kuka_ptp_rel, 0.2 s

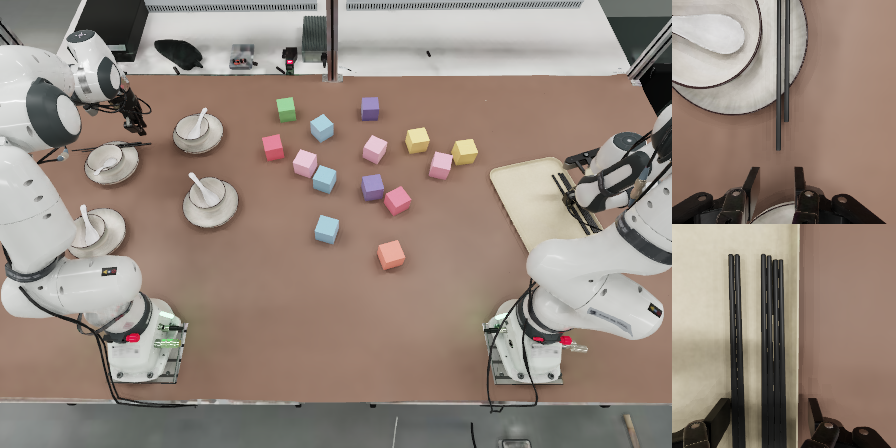R joints -39 21 0 -142 -48 171 -6, 401 -815 18, 6 -21 -98, 24 -95 22, 66. L joints 8 28 2 -106 -1 135 -88, 632 645 109, 0 -1 -100, 99 15 0, 29. Camera -242 -7 1119, 45 0 -89, 0 -100 0

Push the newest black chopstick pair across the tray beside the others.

R: PTP_REL {A1 -0.49, A2 0.27, A3 0.26, A4 0.46, A5 0.42, A6 -0.17, A7 -0.70}
R: GRIP(66.1)
L: GRIP(29.6)
